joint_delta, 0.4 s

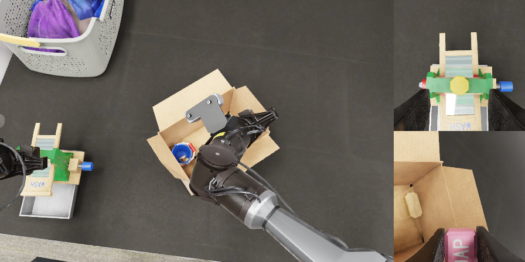R joints 56 106 -82 -52 66 40, 371 -75 210, 70 -25 -67, 31 -73 60, 26. L joints 19 60 -45 -9 51 18, 249 355 209, 49 3 -87, 7 -100 0, 52. Camera 85 -12 854, 36 4 -93, 12 -99 0

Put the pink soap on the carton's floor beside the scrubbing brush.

R502530453482523510489 L500500500500500500501
